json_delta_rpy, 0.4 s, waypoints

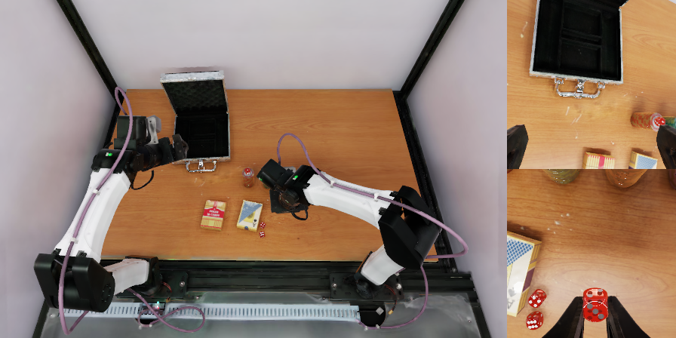R 222 -81 88, 26 4 -96, 9 -100 -2, 14. L 324 248 222, 62 -24 -75, 9 -92 37, 89. Camera -172 -6 965, 51 2 -86, 1 -100 -2

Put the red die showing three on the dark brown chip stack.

{"right": {"position": {"x": 77.7, "y": -16.5, "z": 31.4}, "rotation": {"roll": -1.6, "pitch": 1.8, "yaw": -9.0}, "grip": 0.00}, "left": {"position": {"x": 0.1, "y": 0.0, "z": 0.3}, "rotation": {"roll": 0.0, "pitch": -0.1, "yaw": 0.0}}}
